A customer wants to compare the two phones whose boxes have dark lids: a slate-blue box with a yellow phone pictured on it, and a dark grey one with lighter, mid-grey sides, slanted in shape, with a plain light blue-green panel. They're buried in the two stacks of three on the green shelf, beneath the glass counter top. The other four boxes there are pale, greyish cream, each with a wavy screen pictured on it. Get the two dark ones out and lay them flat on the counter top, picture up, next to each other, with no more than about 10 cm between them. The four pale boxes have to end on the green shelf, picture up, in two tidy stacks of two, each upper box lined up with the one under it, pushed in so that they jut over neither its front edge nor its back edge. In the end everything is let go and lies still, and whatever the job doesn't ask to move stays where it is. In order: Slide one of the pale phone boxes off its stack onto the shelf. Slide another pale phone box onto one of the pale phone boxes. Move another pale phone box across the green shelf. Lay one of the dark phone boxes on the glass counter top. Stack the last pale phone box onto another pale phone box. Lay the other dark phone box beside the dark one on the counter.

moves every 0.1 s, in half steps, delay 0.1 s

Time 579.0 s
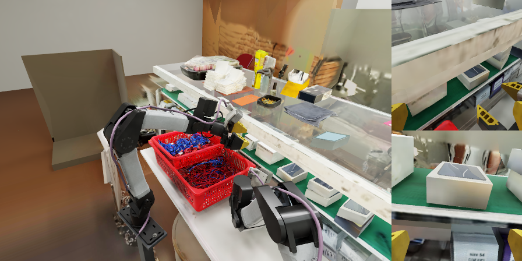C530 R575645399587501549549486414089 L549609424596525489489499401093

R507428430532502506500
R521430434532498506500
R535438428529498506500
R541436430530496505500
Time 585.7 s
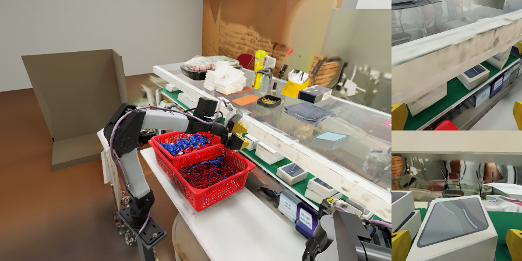C530 R616629356583490555555498417085 L549609424596525489489499401093

R496500502
hold
R498502499500498500486
R498502499500498500486
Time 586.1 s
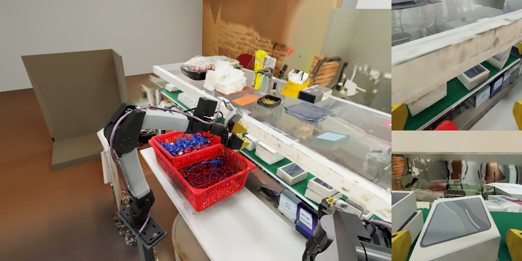C530 R616629357582490556557498418079 L549609424596525489489499401093

R500502497500500500493
R501502496
hold
hold
R500500497500500500460
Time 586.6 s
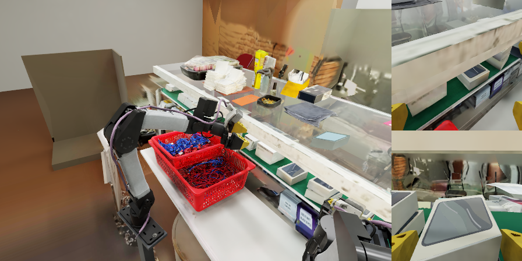C530 R616629357582490557557498418071 L549609424596525489489499401093

R500500497500500500460
R499502502500500500460
R499500502500500500460
R499500502500500500460
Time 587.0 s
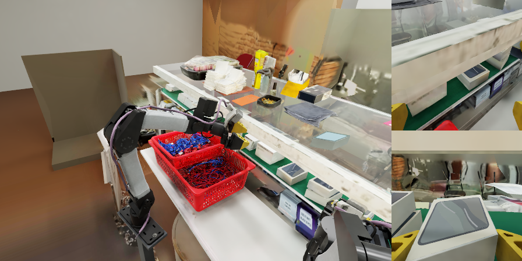C530 R616629356582490556556499417061 L549609424596525489489499401093

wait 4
R500466500508500496490
R499432502516500493490
R498430499519498493490
R498428499522500492490
R478428486523498491490
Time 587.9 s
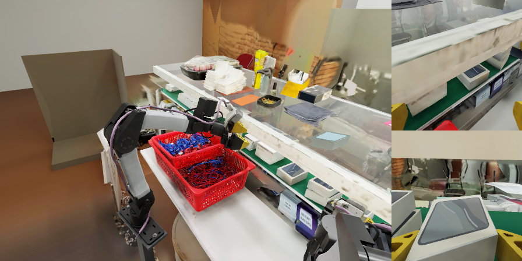C530 R616629356582492556556498417061 L549609424596525489489499401093

R455426475522496492490
R432428463524494494490
R419428460524494494490
R427434462526498494490
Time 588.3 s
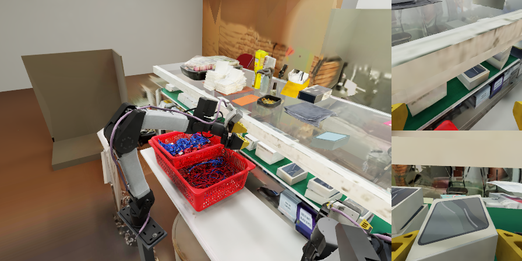C530 R609628353580493559559497420061 L549609424596525489489499401093

R428440471525500495490
R424442475523502498490
R427438478525502498490
R438430502527504499490
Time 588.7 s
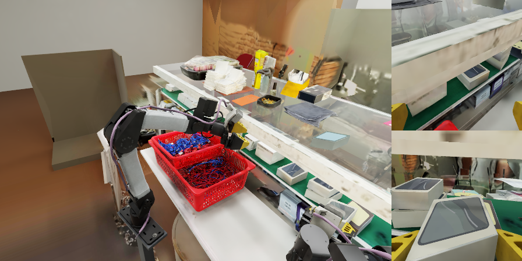C530 R595628351577493564564496423061 L549609424596525489489499401093

R451434524526506501490
R454434548526508504490
R463432547527506505490
R462438551525504505490
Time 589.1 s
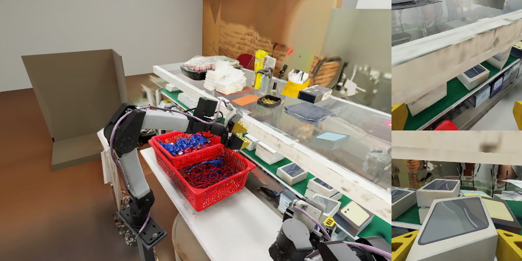C530 R586626356576493564564496423061 L549609424596525489489499401093

R465446554522504505490
R459454567516504506490
R466458553515500504490
R463458553515500504490
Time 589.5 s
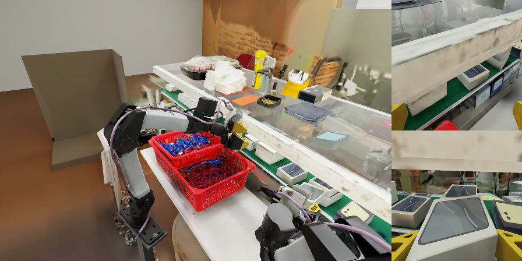C530 R580624366577493563563498423061 L549609424596525489489499401093

R462460557515500504490
R454460573513500506490
R446460583513498506490
R447458581513498506490
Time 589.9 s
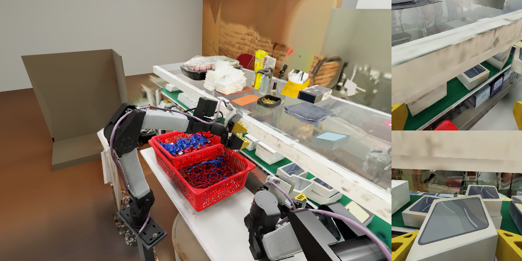C530 R574624375577494563563498422061 L549609424596525489489499401093

R451460579513498506490
R471464580512504505490
R490464583514508502490
R500464571516510503490
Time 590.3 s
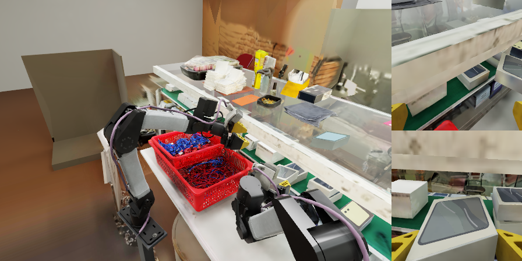C530 R568623389577495563563498422061 L549609424596525489489499401093

R526464562517514499490
R553460555519518496490
R550454537521516497490
R557450532525516495490
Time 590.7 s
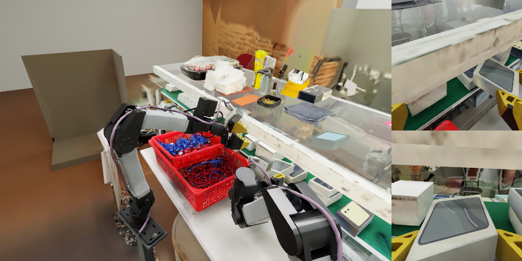C530 R571626400581493558558496419061 L549609424596525489489499401093

R557446532528516492490
R562444544531518492490
R560450543527516489490
R549450526523512491490
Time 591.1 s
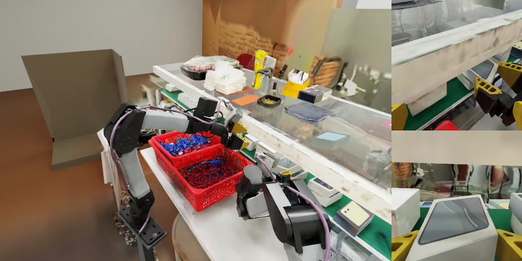C530 R580628406586489550550496413061 L549609424596525489489499401093

R538454514523508491490
R527456512524506494490
R517456511524502494490
R512466510519500493490
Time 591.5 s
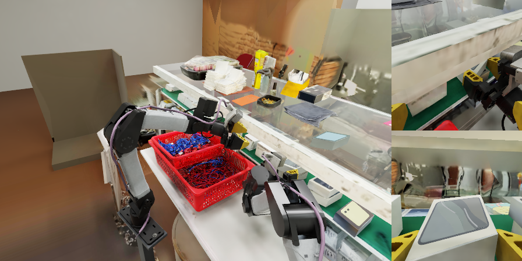C530 R588629409589485543543497410061 L549609424596525489489499401093

R509472508516498493490
R509478508515498492490
R509484508508498494490
R509488508502498494490
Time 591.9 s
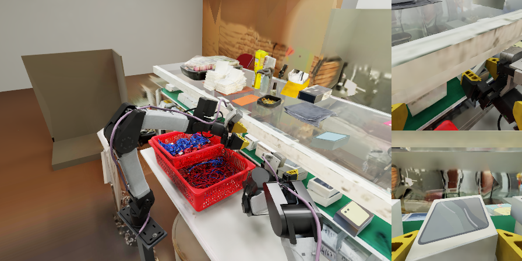C530 R589629409589482541542500409061 L549609424596525489489499401093

R508496506497500495490
R508502506495500496490
R508504506494500495490
R508504506494500495490
R508504506494500495490
R508504506495500496490
R508504506495500496490
R508504506495500496490
R508504506495500496490
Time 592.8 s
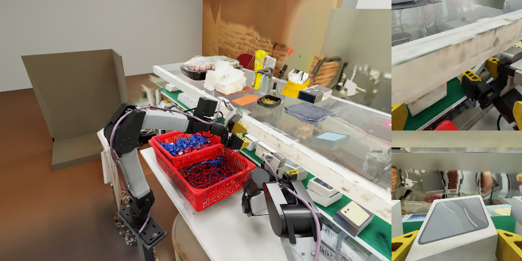C530 R589629409589481541542500409061 L549609424596525489489499401093

R508504506
R506504505
R505504504
R503504503
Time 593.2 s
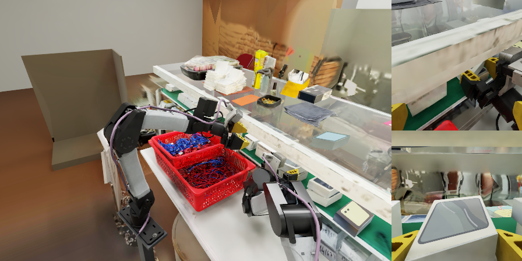C530 R589629409589481541542500409061 L549609424596525489489499401093

R503504503
R503504503
R502504501
R500504500
